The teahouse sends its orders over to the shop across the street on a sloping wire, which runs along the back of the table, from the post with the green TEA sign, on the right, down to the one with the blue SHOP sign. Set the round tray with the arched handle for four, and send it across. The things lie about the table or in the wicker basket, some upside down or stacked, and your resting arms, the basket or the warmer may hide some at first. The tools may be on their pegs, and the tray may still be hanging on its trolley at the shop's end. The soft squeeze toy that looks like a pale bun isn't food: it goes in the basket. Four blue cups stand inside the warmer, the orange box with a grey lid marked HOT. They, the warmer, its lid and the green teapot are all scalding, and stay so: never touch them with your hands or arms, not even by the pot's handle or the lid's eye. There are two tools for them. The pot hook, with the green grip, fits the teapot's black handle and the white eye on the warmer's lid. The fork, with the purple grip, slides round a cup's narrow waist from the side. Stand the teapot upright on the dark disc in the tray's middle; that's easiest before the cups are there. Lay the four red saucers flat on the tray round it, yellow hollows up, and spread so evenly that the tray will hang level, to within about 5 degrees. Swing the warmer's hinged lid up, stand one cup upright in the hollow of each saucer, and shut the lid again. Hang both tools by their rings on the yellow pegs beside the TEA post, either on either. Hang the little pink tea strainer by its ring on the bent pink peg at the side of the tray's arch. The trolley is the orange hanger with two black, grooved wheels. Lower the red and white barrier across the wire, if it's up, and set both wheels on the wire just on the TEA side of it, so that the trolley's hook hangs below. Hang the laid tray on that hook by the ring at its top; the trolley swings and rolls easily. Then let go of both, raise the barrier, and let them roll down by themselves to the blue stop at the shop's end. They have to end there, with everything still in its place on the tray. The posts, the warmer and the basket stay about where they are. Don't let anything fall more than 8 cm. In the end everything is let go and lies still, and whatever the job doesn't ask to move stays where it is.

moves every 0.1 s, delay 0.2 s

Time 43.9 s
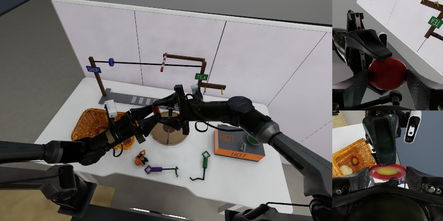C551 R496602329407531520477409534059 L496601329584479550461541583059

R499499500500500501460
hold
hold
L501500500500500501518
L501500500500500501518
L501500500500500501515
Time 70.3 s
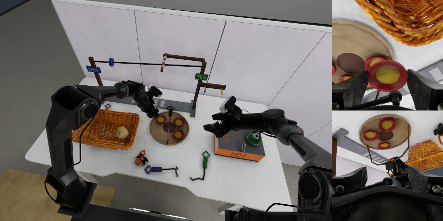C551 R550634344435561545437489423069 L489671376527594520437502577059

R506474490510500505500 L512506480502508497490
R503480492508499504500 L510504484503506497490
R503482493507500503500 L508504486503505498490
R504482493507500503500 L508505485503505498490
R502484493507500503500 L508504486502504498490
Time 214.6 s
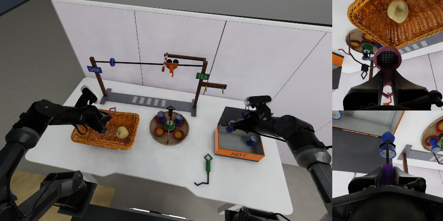C551 R573629341490577563401499486017 L450630344550571550429501570011

R459488498500491500490
R459488499500491500490
R458489499500491500490
R458491500500491500490
R457495502499492500490
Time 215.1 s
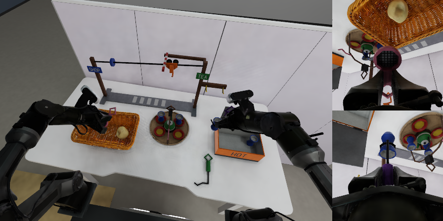C551 R556622340482577561404499472017 L450630344550571550429501570011

R457498503498493500490
R457499504498493499490
R457501505499494499490
R456502506499495499490
R457503506499496499490
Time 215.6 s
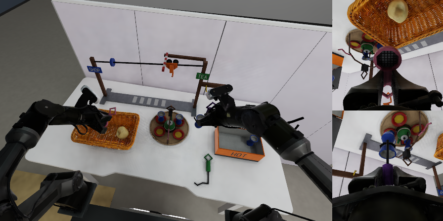C551 R538619340475577559407499462017 L450630344550571550429501570011

R456503506499496499490
R456504506499497499490
R457504506499497500490
R456505507
R456506507500499499490
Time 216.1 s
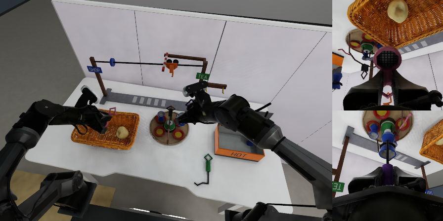C551 R521619342472577557409499458017 L450630344550571550429501570011

R460506506
R463513509500503499490
R464520511500505499490
R471532513500507499490
R478539514500508499490
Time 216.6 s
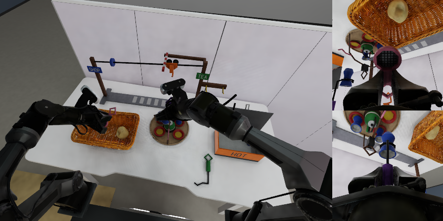C551 R505622346474577557408499460017 L450630344550571550429501570011

R485532511501506500490
R490534510501505500490
R494536509501504499490
R495537508500503499490
R496530505
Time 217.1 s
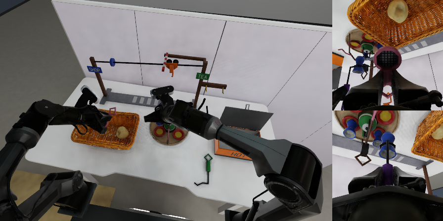C551 R500636351481577561404499471017 L450630344550571550429501570011

R497526504500501499490
R497522505
R498522504500501499490
R498520503
R498518502
